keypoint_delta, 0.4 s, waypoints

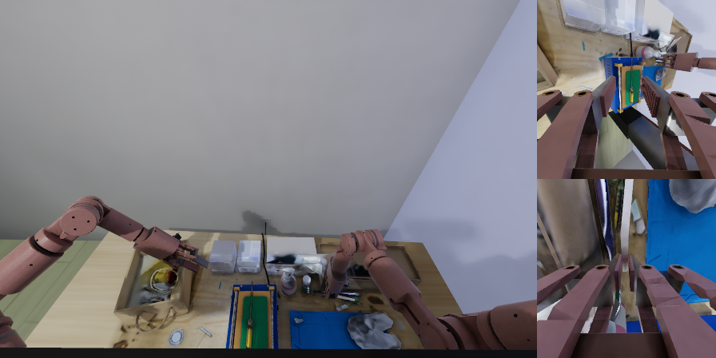R 224 851 347, 0 100 -1, -10 -1 -100, 9. L -213 625 338, 61 79 0, 79 -61 0, 36. Base. Camera 908, 0 64 77, 100 0 0

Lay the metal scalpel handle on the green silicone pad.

R483382473495499491500499509 L500500500497503500504497500 B500500500
